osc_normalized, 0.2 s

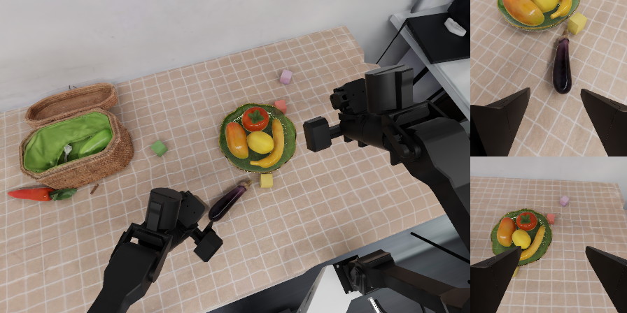R 353 -299 254, 65 0 -76, 2 -100 1, 85. L 276 49 106, 31 -48 -82, -88 -48 -5, 65. Camera 146 2 756, 36 -13 -93, -33 -94 0

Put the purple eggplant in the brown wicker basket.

[0.000, 0.000, 0.000, 0.000, 0.000, 0.000, -0.99, -0.061, -0.052, -0.031, -0.003, 0.006, 0.006, -0.56]
